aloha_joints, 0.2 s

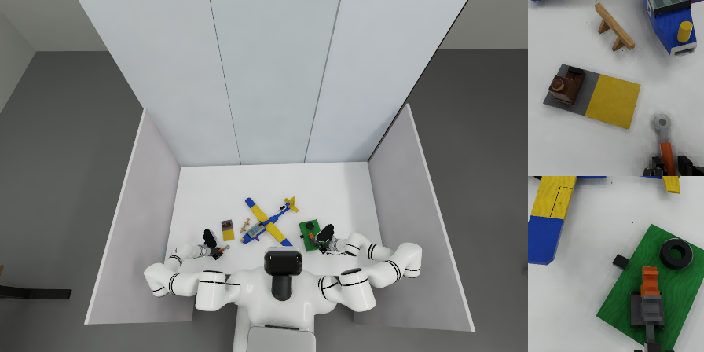R joints 18 67 -151 -107 39 41 23, 239 -237 88, 20 17 -97, 67 -74 0, 23. L joints -9 -76 138 67 75 31 -99, 233 311 17, 19 -33 -92, -86 -51 0, 22. Camera -90 41 1522, 46 2 -89, 0 -100 -2
[-0.150, -1.327, 2.410, 1.173, 1.311, 0.547, -1.727, 0.35, 0.318, 1.166, -2.635, -1.869, 0.689, 0.720, 0.396, 0.37]

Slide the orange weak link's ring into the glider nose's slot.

[-0.155, -1.332, 2.414, 1.171, 1.316, 0.543, -1.734, 0.00, 0.318, 1.166, -2.635, -1.869, 0.689, 0.720, 0.396, 0.39]
